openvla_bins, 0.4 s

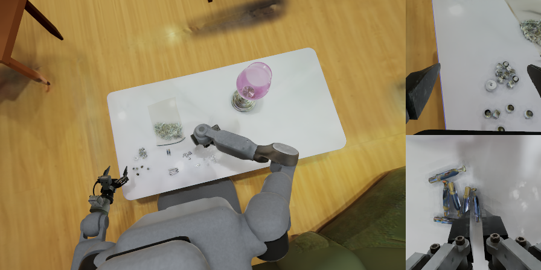R 4 41 1219, 0 15 99, 53 84 -12, 13. L -440 165 1038, 2 -70 71, 100 0 -2, 88. Camera 1232, 0 -15 -99

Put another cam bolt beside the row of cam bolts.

128 129 133 128 128 128 36 128 128 128 128 128 128 255
